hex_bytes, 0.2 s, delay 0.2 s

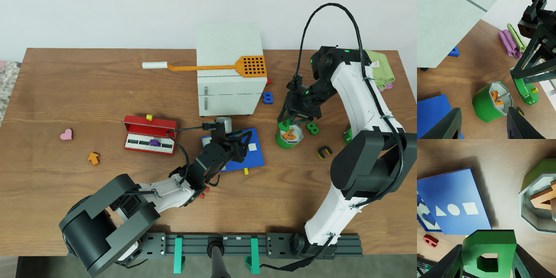R 251 648 301, -34 93 -13, 94 32 -13, 35. L 114 640 250, 67 24 70, 64 -68 -37, 36. Camera 794, 1 94 34, 100 -1 0

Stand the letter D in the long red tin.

7BD7788C7AE97559D2AD7800800800800800800994
